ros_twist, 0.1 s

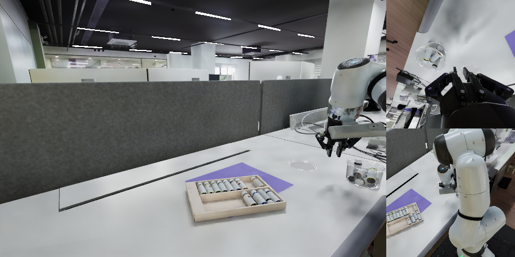R 404 -321 114, 15 -36 -92, 77 62 -11, 26. Camera 146 504 383, 80 -55 -23, -57 -82 -3

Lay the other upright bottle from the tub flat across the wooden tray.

twist: {linear: {x: -0.101, y: -0.075, z: -0.003}, angular: {x: -0.19, y: -0.17, z: -0.12}}
gripper: {position: 0.027}
